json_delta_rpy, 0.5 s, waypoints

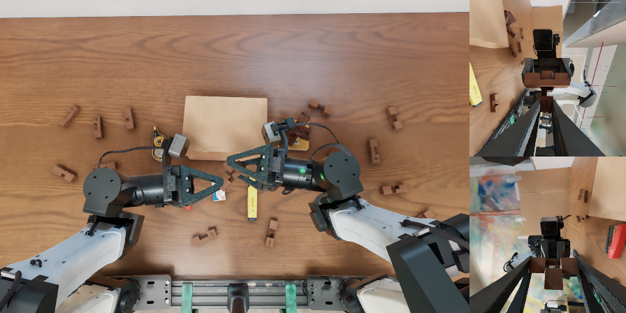R 257 11 195, 13 99 2, -1 2 -100, 61. L 222 40 196, 9 -100 -1, 0 -1 100, 17. Camera 145 4 705, 25 1 -97, 0 -100 -1

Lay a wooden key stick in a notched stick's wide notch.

{"right": {"position": {"x": 2.0, "y": -3.6, "z": 0.0}, "rotation": {"roll": -0.1, "pitch": 0.1, "yaw": -0.5}, "grip": 0.22}, "left": {"position": {"x": 7.8, "y": 4.5, "z": 0.1}, "rotation": {"roll": 0.0, "pitch": 0.0, "yaw": 1.9}, "grip": 0.00}}
